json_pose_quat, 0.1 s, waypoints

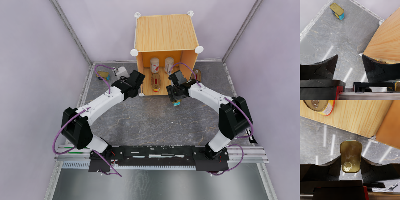R 331 -120 87, 42 14 -90, 31 -95 0, 52. L 355 189 179, 70 42 -57, 54 -84 6, 83. Camera -108 16 857, 49 3 -87, 1 -100 -3
{"right": {"position": [0.331, -0.120, 0.087], "rotation": [0.036, -0.961, -0.154, -0.226], "gripper": 0.052}, "left": {"position": [0.355, 0.189, 0.179], "rotation": [0.107, -0.847, -0.264, -0.449], "gripper": 0.083}}

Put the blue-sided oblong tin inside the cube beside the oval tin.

{"right": {"position": [0.411, -0.103, 0.093], "rotation": [0.018, -0.962, -0.067, -0.264], "gripper": 0.012}, "left": {"position": [0.397, 0.254, 0.172], "rotation": [0.136, -0.832, -0.335, -0.420], "gripper": 0.084}}
